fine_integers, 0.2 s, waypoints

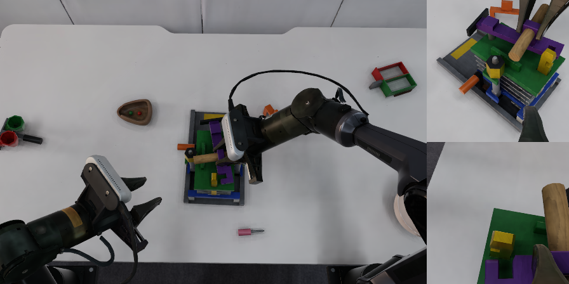R 251 -19 175, -11 70 -71, 99 15 0, 24. L 152 118 255, 50 -64 -59, -78 -63 2, 40. Camera -1 1 858, 38 0 -92, -1 -100 0
25139,-1929,17531,-16043,-18692,-6643,2368,15249,11798,25454,22483,-10596,11336,4013

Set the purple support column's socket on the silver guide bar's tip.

25024,-1621,17541,-16695,-18253,-6905,8,15246,11798,25444,22488,-10592,11327,4046
